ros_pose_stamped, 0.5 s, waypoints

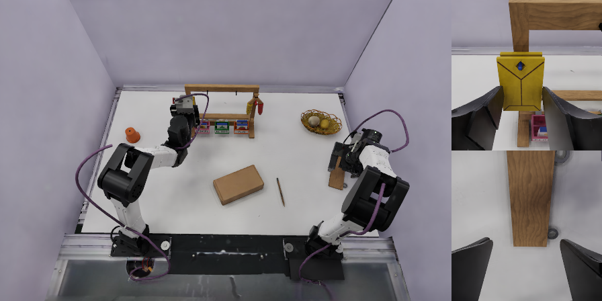R 284 -451 67, 32 -11 -94, -33 -94 0, 81. L 498 162 176, 100 0 -3, 0 -100 0, 50. Camera -149 10 974, 50 0 -87, 1 -100 1
right_pose: {position: {x: 0.2838, y: -0.4512, z: 0.0670}, orientation: {x: 0.971, y: -0.166, z: 0.170, w: 0.027}}
right_gripper: {position: 0.0813}
left_pose: {position: {x: 0.4982, y: 0.1619, z: 0.1757}, orientation: {x: -0.717, y: 0.000, z: -0.697, w: 0.001}}
left_gripper: {position: 0.0495}

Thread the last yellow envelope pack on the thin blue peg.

right_pose: {position: {x: 0.2835, y: -0.4511, z: 0.0669}, orientation: {x: 0.971, y: -0.167, z: 0.170, w: 0.027}}
right_gripper: {position: 0.0811}
left_pose: {position: {x: 0.5025, y: 0.1628, z: 0.1752}, orientation: {x: -0.714, y: -0.001, z: -0.700, w: 0.000}}
left_gripper: {position: 0.0367}
